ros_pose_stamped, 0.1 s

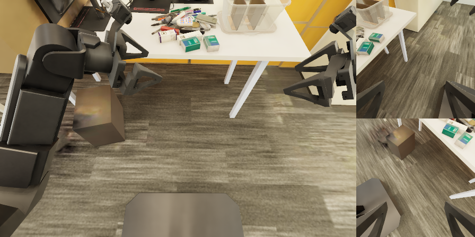R 476 -239 200, 41 57 -71, 81 -58 0, 84. L 509 92 206, 36 -78 -50, -91 -42 -1, 89. Base. Camera 219 26 461, 50 0 -87, 0 -100 0
right_pose: {position: {x: 0.4761, y: -0.2385, z: 0.1998}, orientation: {x: -0.823, y: -0.423, z: -0.338, w: 0.172}}
right_gripper: {position: 0.0845}
left_pose: {position: {x: 0.5091, y: 0.0919, z: 0.2057}, orientation: {x: 0.728, y: -0.471, z: 0.422, w: 0.266}}
left_gripper: {position: 0.0891}
base: {forward: 0.0000, left: 0.0000, turn_left: 0.000}

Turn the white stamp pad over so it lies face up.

right_pose: {position: {x: 0.4762, y: -0.2387, z: 0.1997}, orientation: {x: -0.823, y: -0.422, z: -0.338, w: 0.172}}
right_gripper: {position: 0.0855}
left_pose: {position: {x: 0.5091, y: 0.0919, z: 0.2057}, orientation: {x: 0.727, y: -0.471, z: 0.423, w: 0.266}}
left_gripper: {position: 0.0892}
base: {forward: 0.0098, left: 0.0001, turn_left: 0.003}
